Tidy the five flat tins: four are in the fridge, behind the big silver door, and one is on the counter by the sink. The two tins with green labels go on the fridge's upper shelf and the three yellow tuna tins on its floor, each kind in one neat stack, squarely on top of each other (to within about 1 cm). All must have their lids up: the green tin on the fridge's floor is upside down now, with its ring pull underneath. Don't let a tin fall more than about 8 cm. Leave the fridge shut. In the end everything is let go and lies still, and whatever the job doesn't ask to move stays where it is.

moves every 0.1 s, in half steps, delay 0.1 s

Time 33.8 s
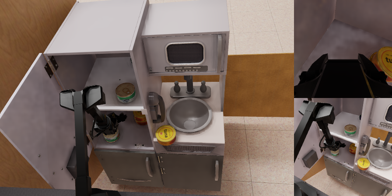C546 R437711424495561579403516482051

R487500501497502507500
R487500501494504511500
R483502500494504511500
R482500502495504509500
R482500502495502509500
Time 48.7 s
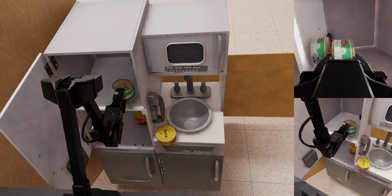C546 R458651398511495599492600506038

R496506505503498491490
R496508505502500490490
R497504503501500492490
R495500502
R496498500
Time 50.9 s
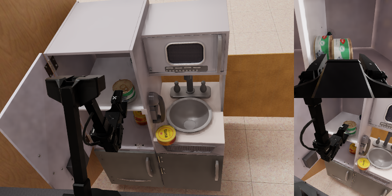C546 R457652395511492599500600508055

R509486488497490501500
R518478492497490501500
R518476492497488501500
R513486505
R506498517
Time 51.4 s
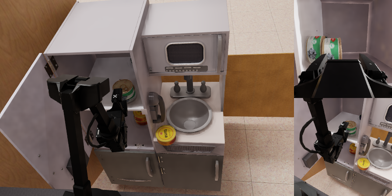C546 R458648393500491600501600509055

R500504523
R499502525
R495502526
R496504528
R496504518
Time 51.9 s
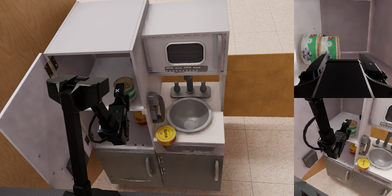C546 R460647398501491600501600509055

R498502506
R499498480
R500492460501500498500
R503502456497502501500
R507510464495506502500
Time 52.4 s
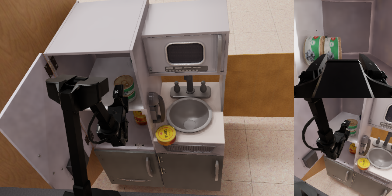C546 R459648396501493600500600507055

R519534473490512503500
R532556478488516504500
R539570480486518503500
R537572482486518503500
R534570483486516503500
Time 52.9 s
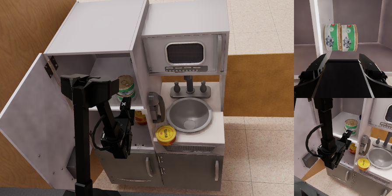C546 R464658390511500599497600500055

R532568484486514503500
R533566485486514503500
R533566485489514502500
R533566485489514500500
R533568485489514502500
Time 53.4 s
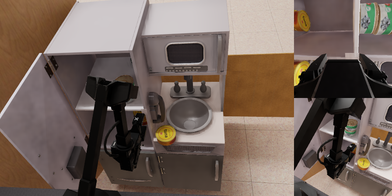C546 R471675387522512597494599489055

R532566484490514503500
R532566482491514501500
R532566482489514502500
R530566483489516502500
R526560486491514501500
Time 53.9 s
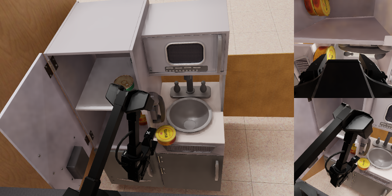C546 R479691384532520592490598482055

R517544489495508502500
R515536495495510502500
R515532501496510500500
R507530505496506500500
R507518509500504500500
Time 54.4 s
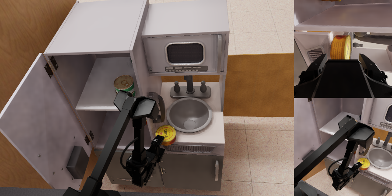C546 R484701382541523588490597480055

R503508514
R503504516502498501500
R503504514503498499500
R503502514
R503504514502500501500
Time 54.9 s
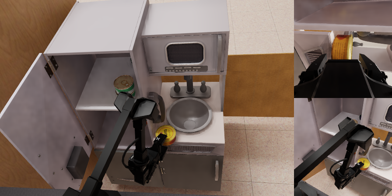C546 R485702385543520588491598482055

R501502513
R500502506
R497504501
R497504501
hold
hold
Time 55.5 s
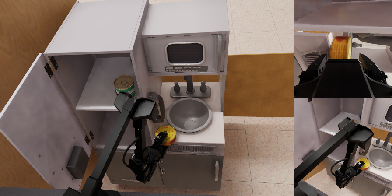C546 R486702387542519589492598483055

hold
hold
hold
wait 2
R500500500500500500460
R500500500500500500460
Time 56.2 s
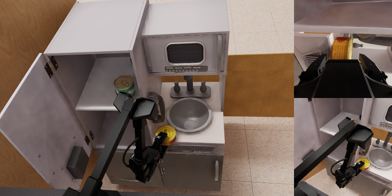C546 R486703387542519589491598483048

R500500500500500500460
R501498503503500499471
R501498503503500499471
R500498500500500500471
hold
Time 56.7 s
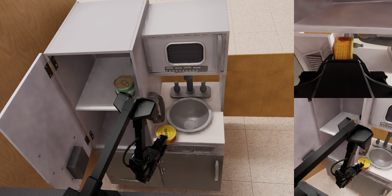C546 R486703387542520589491598483030

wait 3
R497488484
R494476470
R493476457485508505490
R494474453474514507490
R484466458471512508490
R465464461471506510490
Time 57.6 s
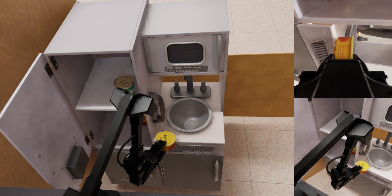C546 R484699378547533582485594471030

R444468473475496510490
R433474486479490509490
R427484501486484510490
R426488511495480509490
R431498524502478505490
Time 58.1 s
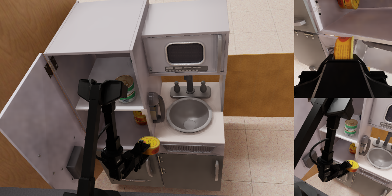C546 R469694374539552576479585452030

R436506534505476504490
R450510548507478503490
R462510561513480500490
R481508568513484499490
R496508573514488497490
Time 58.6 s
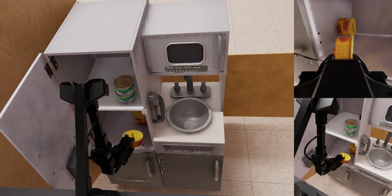C546 R457696384524549584484587454030

R507506573516490497490
R514506571516492497490
R523508570515496495490
R527508572515496495490
R527508572517494496490
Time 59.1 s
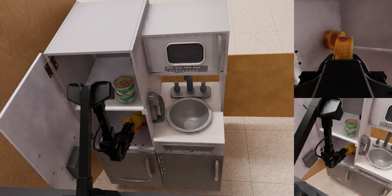C546 R456699402516537591489593464030

R529510566515496493490
R528512557513496494490
R520510537510496497490
R519508530508498496490
R517510530506498496490
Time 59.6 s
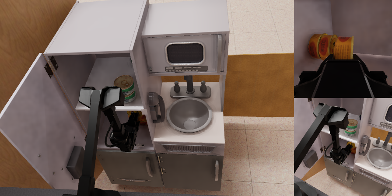C546 R460702416512527595493596473030

R517508528508498496490
R515504516506500496490
R512508509
R511510506
R509512505
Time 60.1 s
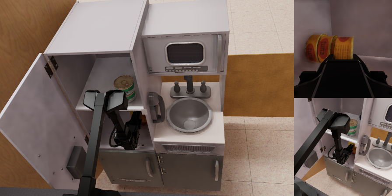C546 R461705420511524596494597476030

R509510505
R509510505
R511510506
R509506505
R509502503
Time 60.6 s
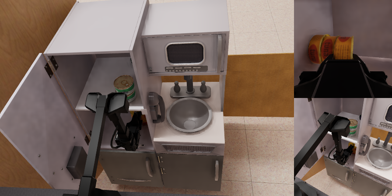C546 R461707421511523597495597478030

R507500503
R508498501
R508498501
R508498501
R508498501
R506500500
R504500500
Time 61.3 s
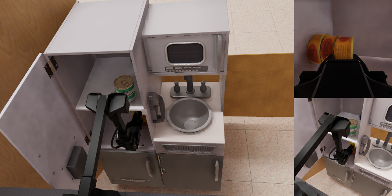C546 R462707421512522597495597478030

hold
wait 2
R500502500500498500523
R499500502500498500523
R500500500500500500519
hold
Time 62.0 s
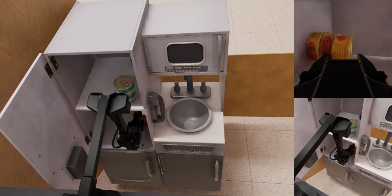C546 R463707422512522597496598478051

hold
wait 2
R498494489
R496490475502502501500
R495496468
R495496473
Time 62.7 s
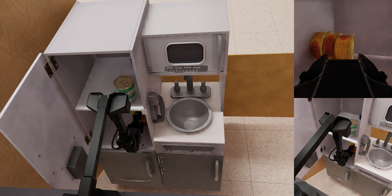C546 R462707419512523597495597477052

R495482490
R498466506
R498470512
R498486512
R500506511
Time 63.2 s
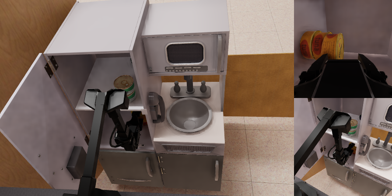C546 R463701418513520597496598480052

R500510517497500501500
R497506525
R498504527
R496502516
R493502506
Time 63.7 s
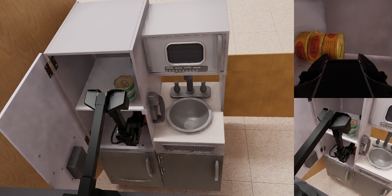C546 R464702423513521597495598479052

R493494485
R492488465502498501500
R481490459495496502500
R475490465488494504500
R464482459478492509500
